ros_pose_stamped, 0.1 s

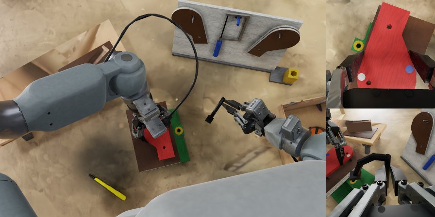R 308 -172 260, 68 54 -50, 62 -78 0, 10. L 271 29 179, -37 -16 -91, -38 93 -1, 77. Camera 112 45 1191, 22 -5 -97, -21 -98 0
right_pose: {position: {x: 0.3082, y: -0.1719, z: 0.2596}, orientation: {x: -0.817, y: -0.287, z: -0.472, w: 0.165}}
right_gripper: {position: 0.0098}
left_pose: {position: {x: 0.2713, y: 0.0286, z: 0.1791}, orientation: {x: 0.186, y: -0.960, z: 0.047, w: 0.202}}
left_gripper: {position: 0.0770}

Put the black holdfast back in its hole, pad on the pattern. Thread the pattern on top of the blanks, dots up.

right_gripper: {position: 0.0000}
left_pose: {position: {x: 0.2704, y: 0.0292, z: 0.1738}, orientation: {x: 0.185, y: -0.960, z: 0.047, w: 0.203}}
left_gripper: {position: 0.0367}
